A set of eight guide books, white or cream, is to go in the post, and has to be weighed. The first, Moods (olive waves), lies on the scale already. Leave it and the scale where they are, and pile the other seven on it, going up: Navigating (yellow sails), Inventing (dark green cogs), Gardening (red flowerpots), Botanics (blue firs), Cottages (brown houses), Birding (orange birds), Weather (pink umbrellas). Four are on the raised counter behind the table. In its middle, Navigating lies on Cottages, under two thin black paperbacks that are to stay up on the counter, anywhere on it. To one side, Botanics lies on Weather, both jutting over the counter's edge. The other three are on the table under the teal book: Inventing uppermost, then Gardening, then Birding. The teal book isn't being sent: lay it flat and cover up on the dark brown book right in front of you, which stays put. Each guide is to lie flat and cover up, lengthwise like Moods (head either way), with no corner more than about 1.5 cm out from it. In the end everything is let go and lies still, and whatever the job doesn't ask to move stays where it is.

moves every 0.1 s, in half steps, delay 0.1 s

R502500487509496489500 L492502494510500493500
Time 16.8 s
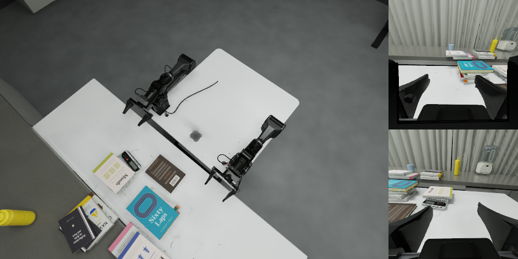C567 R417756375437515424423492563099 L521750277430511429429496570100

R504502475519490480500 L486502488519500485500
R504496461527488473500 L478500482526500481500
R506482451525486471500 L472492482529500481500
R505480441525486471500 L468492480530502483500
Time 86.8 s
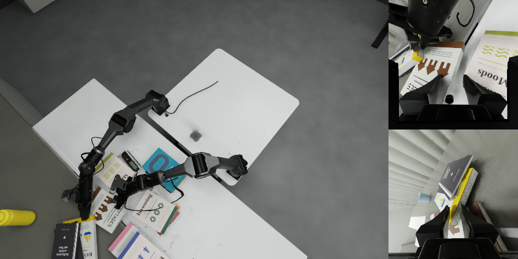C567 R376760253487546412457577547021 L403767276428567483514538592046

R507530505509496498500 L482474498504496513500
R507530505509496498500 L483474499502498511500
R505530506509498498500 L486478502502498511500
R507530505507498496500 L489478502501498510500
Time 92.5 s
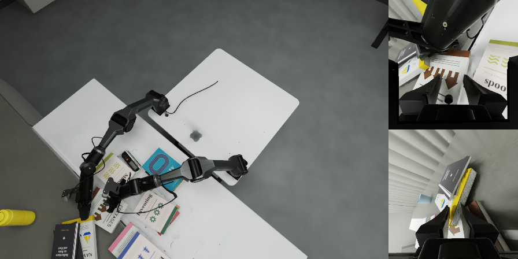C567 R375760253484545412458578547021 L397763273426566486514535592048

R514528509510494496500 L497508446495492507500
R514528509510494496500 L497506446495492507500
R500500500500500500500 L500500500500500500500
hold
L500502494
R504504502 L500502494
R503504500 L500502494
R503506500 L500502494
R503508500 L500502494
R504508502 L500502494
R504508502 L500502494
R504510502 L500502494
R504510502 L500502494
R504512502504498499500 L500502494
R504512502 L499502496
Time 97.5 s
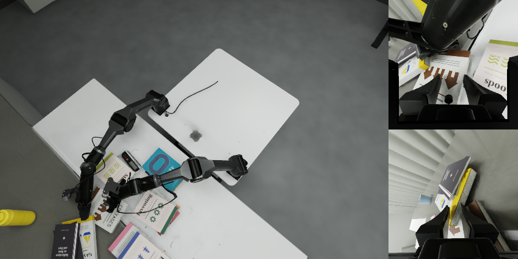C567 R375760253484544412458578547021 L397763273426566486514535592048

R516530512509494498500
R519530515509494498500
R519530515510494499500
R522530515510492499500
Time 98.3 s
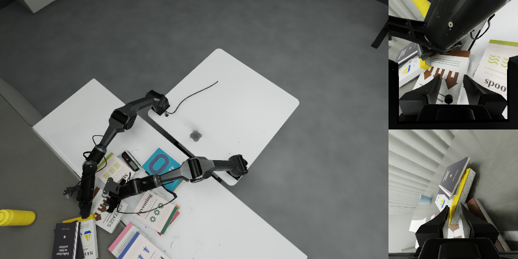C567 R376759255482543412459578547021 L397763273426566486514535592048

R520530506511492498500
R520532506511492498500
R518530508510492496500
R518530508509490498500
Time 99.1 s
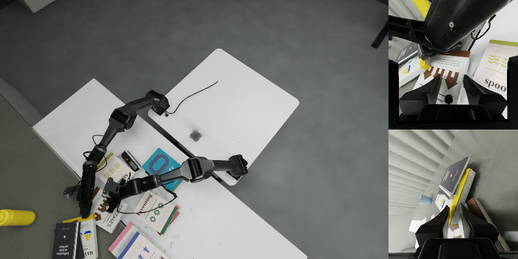C567 R376759255482543412459578547021 L397763273426566486514535592048

R520530506510492496500
R520532506510492496500
R521534511510492496500
R522534512510492496500
R523534514509490498500
R525534512509490498500
R525534512510490499500
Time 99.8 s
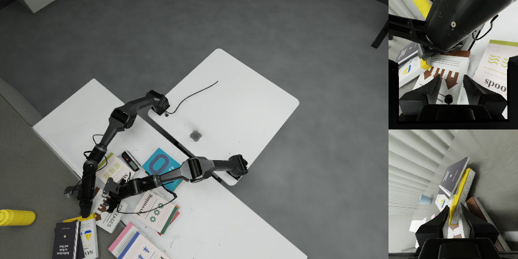C567 R376759256482543411459578546021 L397763273426566486514535592048

R528534512511490498500
R528536512511490498500
R525536512510490496500
R525536512510490496500
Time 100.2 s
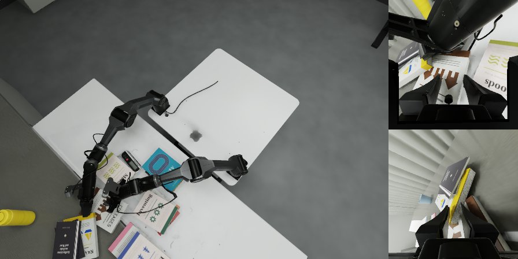C567 R377759257481543412459578547022 L397763273426566486514535592048

R526536514510490496500
R528536512510490496500
R528534512510490496500
R528532512510490496500
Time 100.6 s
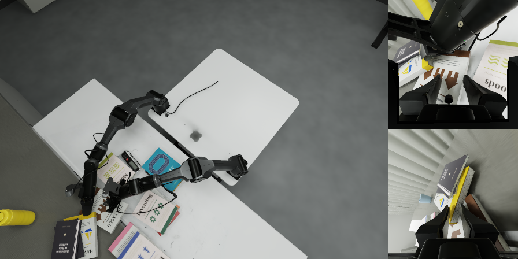C567 R377760258482543412459578547022 L396763273426566486514535592048

R528532512510492496500
R526530511509492498500
R526530511509492498500
R525530510509492498500
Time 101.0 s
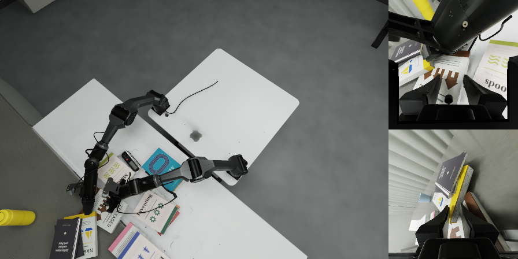C567 R378760259482544412459578547022 L396763273426566486514535592048

R525530507509492498500
R524530505509490498500
R522530504509490498500
R522530504509490498500
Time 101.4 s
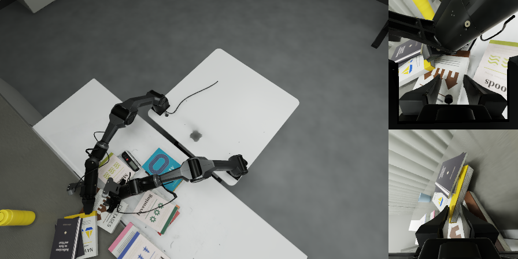C567 R378760260482544412459578548022 L396763273426566486514535592048

R522530504509492498500
R522528504509490498500
R522528504509490498500
R522530504507492496500
R522530504507492496500
R522530504509490498500
R522530504509490498500
R522530504509492498500
R522528504509490498500 L525492507503496500500
R522528504509490498500 L549484515506494500500
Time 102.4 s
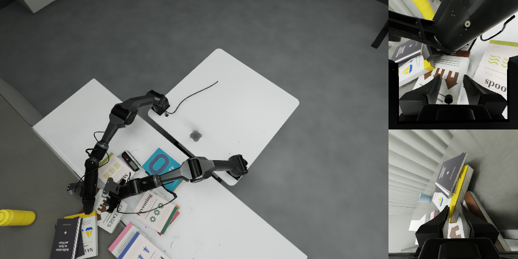C567 R378760260482544412459578547022 L397763273426565485513535593048

R522530504509492498500 L567484514510488502500
R522528504507492496500 L574482521515486502500
R525530507507492496500 L564488525520484504500
R529532511509492498500 L556500525521484502500
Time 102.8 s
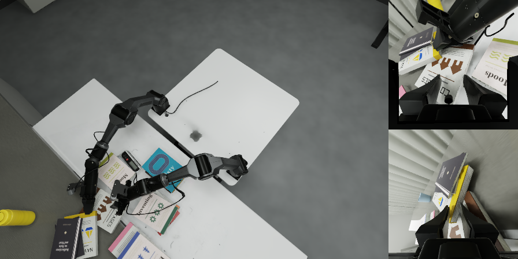C567 R378760260482544412459578547022 L408760270425563480501531595048

R531532513507490499500 L550508522523484501500
R529532511507490499500 L549514518523484501500
R531532510509490498500 L549516518523484501500
R531530510509490498500 L547516516523484501500
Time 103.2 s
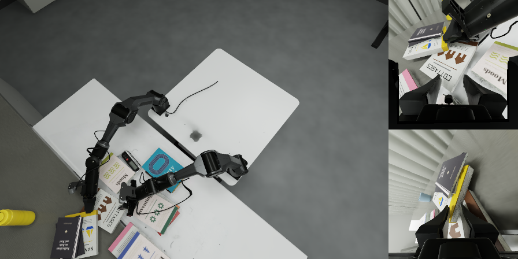C567 R379760261481544412459578547022 L416759268425562477488522597048

R531532510509490498500 L547516516524484500500
R531532510509490498500 L545518519521486499500
R529532508507492496500 L532518523517490498500
R531532507507492496500 L527520524516492496500
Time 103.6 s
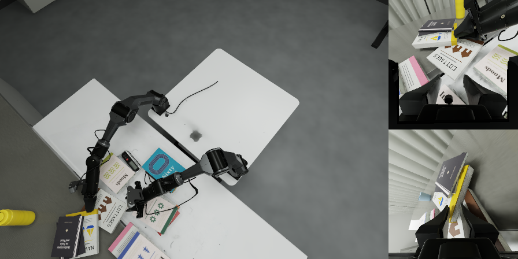C567 R380760262481544412459578547022 L423759266425561474477512597048

R531532507507490496500 L524522524514494495500
R529532505509490498500 L523522522514496495500
R529530505509490498500 L522524524512496495500
R529530505509490498500 L516524526510498493500
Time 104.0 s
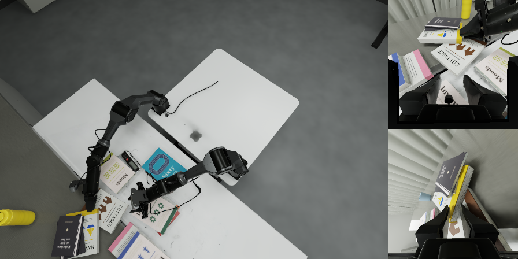C567 R380760262481544412459578547022 L427758265426561473471507595048

R531530507509490498500 L510524529509502492500
R532530508509490498500 L504522528506504492500
R534530510507490499500 L503524530505506490500
R534530510507490499500 L502524531505506490500
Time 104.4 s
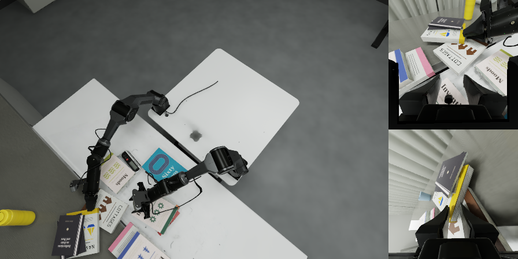C567 R381760263481544412459578548022 L428758264426561472469505595048

R534532510506490497500 L502524531505506490500
R534530507507490496500 L503522527503506492500
R532530506507490496500 L502520523503504492500
R531530504509490498500 L502514514503502494500
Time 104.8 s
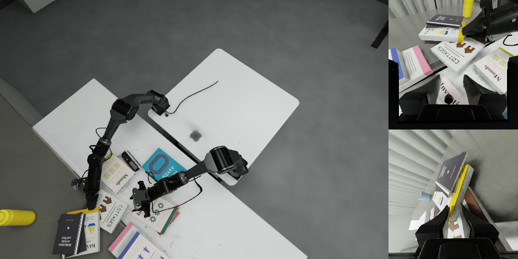C567 R381760264481544412459578548022 L428760267427563475471504595048

R530530503509490498500 L501508507
R530530503507490496500 L500504500
R530530503507490496500
R530530503509490498500
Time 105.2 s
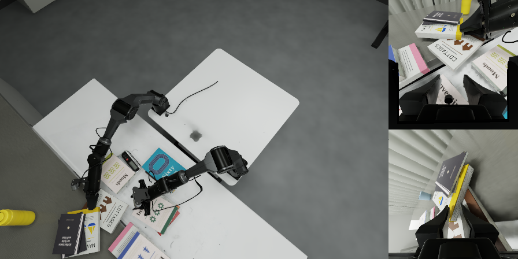C567 R381760264481544412459578548022 L428761268428564475471504596048

R530530503509490498500
R530530503507490496500
R530530503506490497500
R530530503507490499500
R530530503507490499500
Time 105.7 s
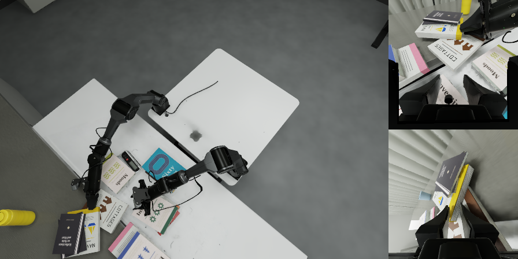C567 R381760265481544412459578548022 L428761268428564475471504596048

R530530503509490498500
R530530503509490498500
R500500500500500500500
L500500500
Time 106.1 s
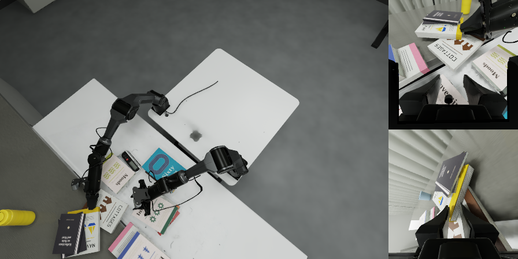C567 R381760265481544412459578548022 L428761268428565475471504596048

hold
R506504500
R508510500
R511516503503496500500
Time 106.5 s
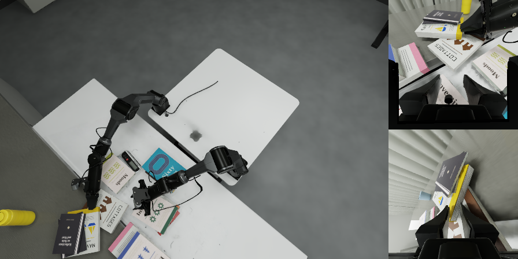C567 R381760265481544412459578548022 L428761268428565475471504596048

R517520504504496499500
R520524504506496497500
R521522505506496497500
R521522508506496497500
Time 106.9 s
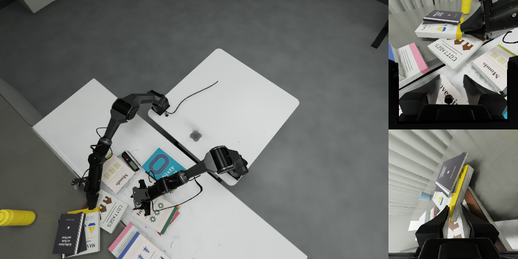C567 R381760265480543412459578548022 L428761268428565475471504596048

R522522509506496497500
R524522511504494499500
R524522511504494499500
R525522510504494499500
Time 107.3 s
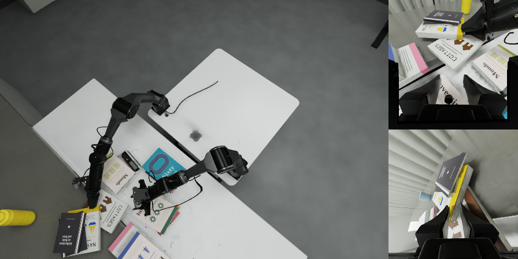C567 R382760266479543412460578548022 L428761268428565475471504596048

R525524510507494499500
R525522510507494499500
R528522510506494497500
R528524510504494499500
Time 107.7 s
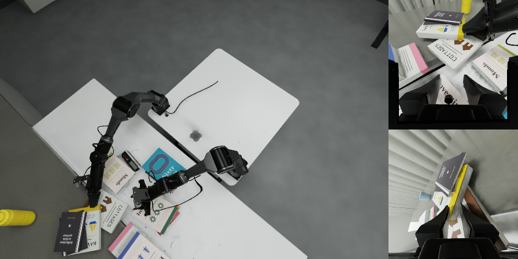C567 R383760267479544413460578549022 L428761268428565475471504596048

R528524510504494499500
R528524510504494499500
R529524508507492499500
R529524508507492499500
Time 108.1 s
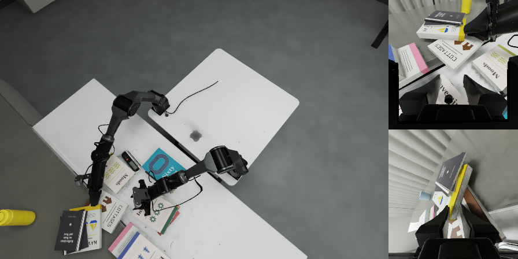C567 R384760269478543413460578549022 L428761268428565475471504596048

R529524508506492497500
R532524508504494499500
R532524508504494499500
R531524507504494499500
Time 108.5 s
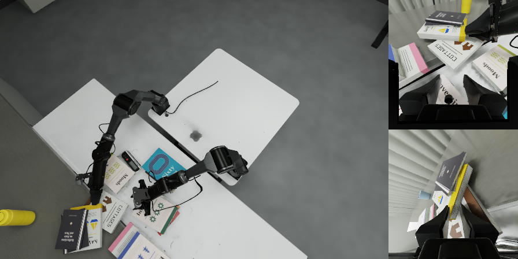C567 R385760270477544413460577549022 L428761268428565475471504596048

R529524505506492497500
R527524503506492497500
R520508495500492494500
R516496494497492494500
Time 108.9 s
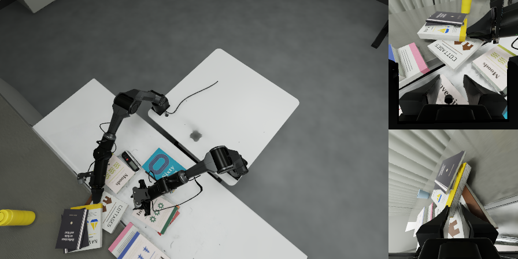C567 R385761271477544413458576550020 L428761268428565475471504596048

R509496495499494493500
R503496494499494493500
R503486494497494494500
R507474493496494496500
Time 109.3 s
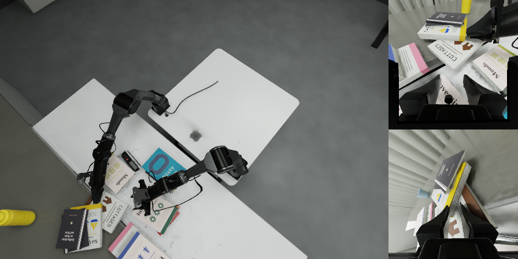C567 R385761271479545413458576550020 L428761268428565475471504596048

R506468495496496496500
R506460497495498494500
R504452499493498495500
R504446499493498495500
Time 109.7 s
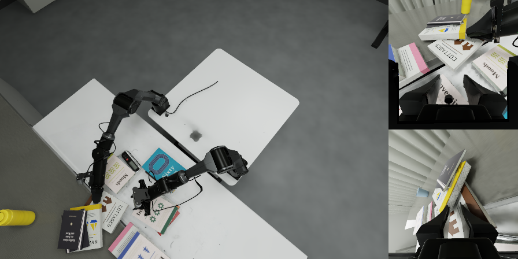C567 R385761271480547414458575551020 L428761268428565475471504596048

R503438500492498497500
R503428500490498498500
R501430499490500498500
R499430496487500498500
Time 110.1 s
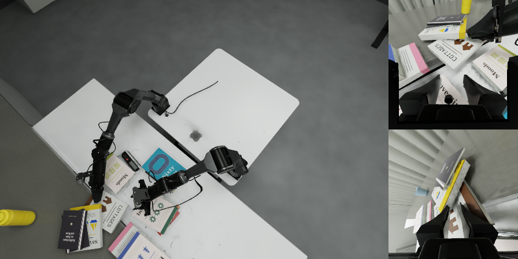C567 R386761273482550415458574553020 L428761268428565475471504596048

R497430494486500499500
R496430493486500499500
R496430493484502501500
R498430491484502501500
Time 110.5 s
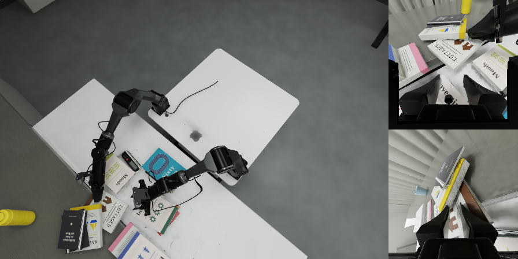C567 R386761273483550415459574552020 L428761268428565475471504596048

R496436493486502502500
R497448494490502501500
R497470497494502500500
R497492500
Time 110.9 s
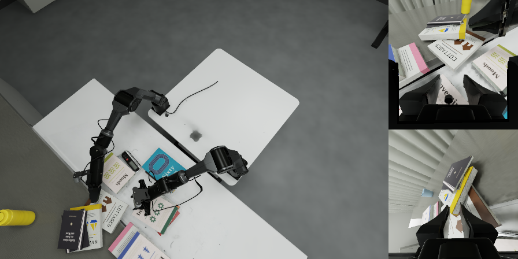C567 R386752271481545412459577548020 L428761268428565475471504596048

hold
R500504500
R500504500
R500504500
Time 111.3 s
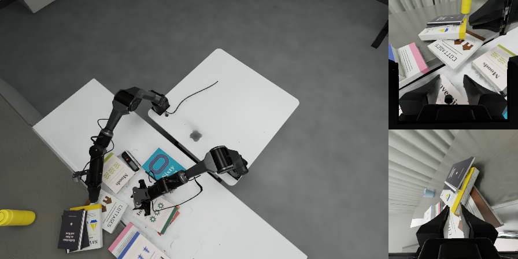C567 R386752271482545412459578548020 L428761268428565475471504596048

hold
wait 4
R510502505497508494500
R519500509496516487500
R525500515495522480500
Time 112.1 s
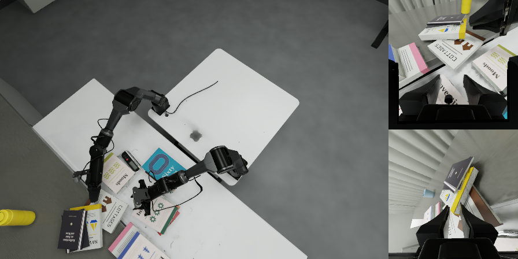C567 R386753272480545413463579549020 L428761268428565475471504596048

R530496515494524479500
R532494517492526477500
R530496518492526477500
R528500518495526480505
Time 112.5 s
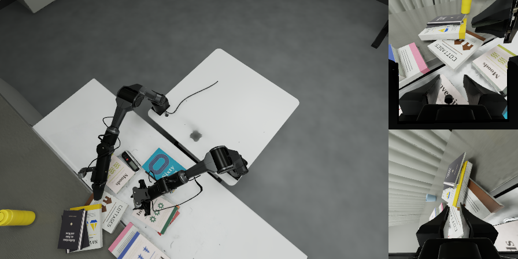C567 R392751275473544414480584550020 L428761268428565475471504596048

R526504517497524481505
R519508509498526483507
R513512505498526486505
R510512499495526488508
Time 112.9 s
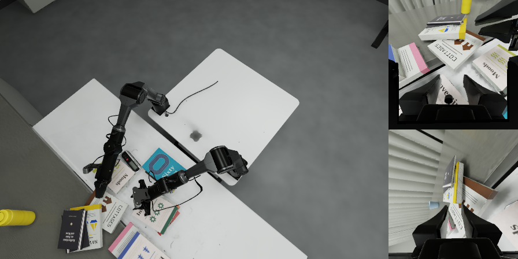C567 R394751277463546419498587550029 L428761268428565475471504596048

R504510496492526491506
R503510492486524494509
R500512492485522498506
R496518493483522499509
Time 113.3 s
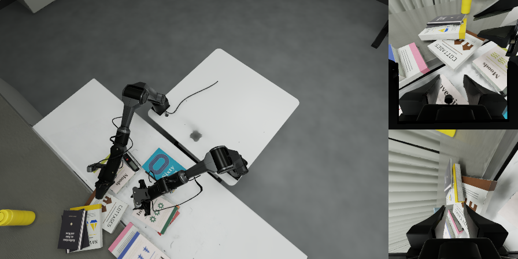C567 R396750275455542421512590541039 L428761268428565475471504596048

R492518494482522501506
R489520491484518504507
R486520491488512508505
R486520491493508510500
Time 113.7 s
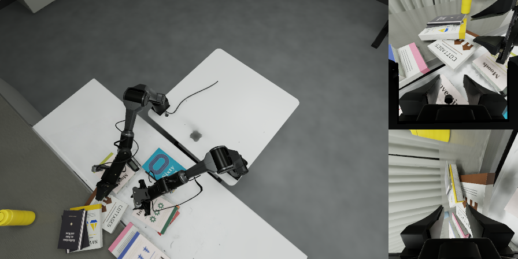C567 R396753274449537422520593531049 L428761268428565475471504596048

R486518491494506511500
R486516491495506513500
R486514491494506514500
R486506491494504514500
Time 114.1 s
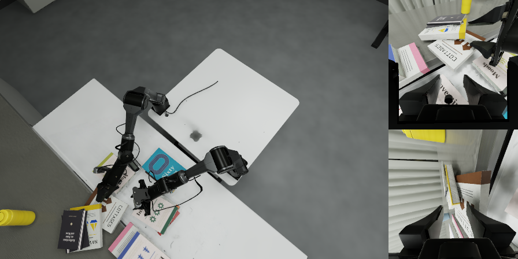C567 R395757272448537423523593529049 L428761268428565475471504596048

R487498495495504515500
R489492497496502517500
R490492498498502515500
R490492498498502515500
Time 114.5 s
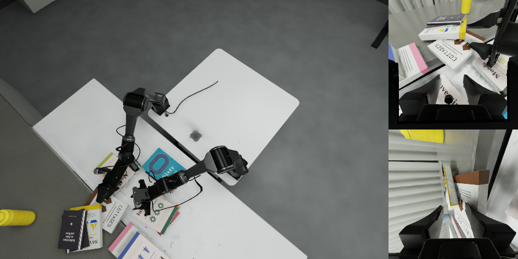C567 R395758272448536422523593527049 L428761268428565475471504596048

R489492500498502515500
R492492500498502513500
R494494500500502508500
R497496500
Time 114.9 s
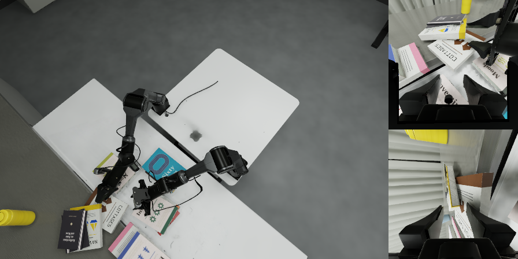C567 R394757272446532423518595527049 L428761268428565475471504596048

hold
hold
hold
hold
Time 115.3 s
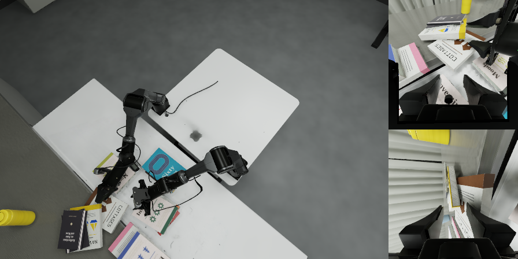C567 R394757272445532423517595527049 L428761268428565475471504596048

hold
hold
R495498488
R488498478 L499502499
